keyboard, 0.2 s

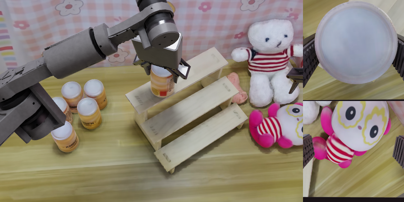R 416 784 449, 0 100 -2, 76 -2 -65, 81. L 29 700 477, 10 97 21, 94 -2 -34, 63. Camera 957, 0 87 50, 100 0 0

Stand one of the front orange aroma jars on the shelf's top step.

L> d18 f1 w19 i1 e1 x11
